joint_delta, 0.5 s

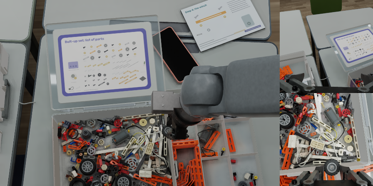R joints 57 77 -113 104 92 -29 -13, 391 -6 111, 1 18 -98, 100 -8 0, 29. L joints 136 -49 -111 -124 -58 30 44, 304 438 322, 76 -31 -57, -39 -92 -1, 101. Camera 117 82 1223, 32 -2 -95, -6 -100 0

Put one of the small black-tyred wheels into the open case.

R473562559518553489565471
